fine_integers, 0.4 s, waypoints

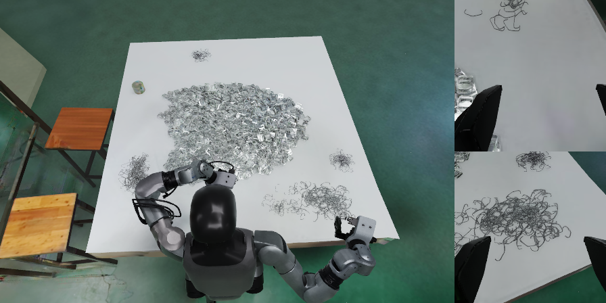R 81 -442 167, 78 -25 -58, -34 -94 -4, 82. L 209 -31 135, -24 -59 -77, -93 37 1, 81. Camera -121 -19 1038, 49 -1 -87, -2 -100 0
8131,-44228,16744,26413,-4925,13811,8180,20853,-3125,13511,14209,-20835,4950,8126

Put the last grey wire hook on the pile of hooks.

8120,-44233,16727,26415,-4934,13806,8180,20998,-3154,13819,14256,-20764,5008,8179
